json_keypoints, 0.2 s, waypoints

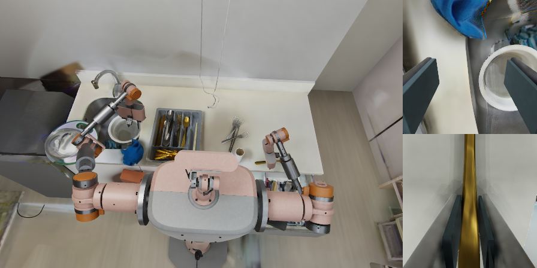R 367 -379 18, 4 -25 -97, -99 -14 0, 12. L 496 405 130, -17 6 -98, 14 99 4, 51. Camera -189 10 1293, 49 1 -87, 5 -100 2
{"right": {"points": [362.4, -348.9, 134.6, 382.7, -376.7, 18.5, 351.2, -381.2, 18.4]}, "left": {"points": [516.0, 396.9, 247.7, 501.0, 439.5, 131.1, 491.1, 369.5, 128.2]}}

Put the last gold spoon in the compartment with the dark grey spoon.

{"right": {"points": [363.1, -348.7, 137.0, 378.1, -377.2, 21.0, 358.3, -380.0, 20.8]}, "left": {"points": [516.1, 396.9, 247.9, 501.0, 439.4, 131.2, 491.4, 369.8, 128.4]}}
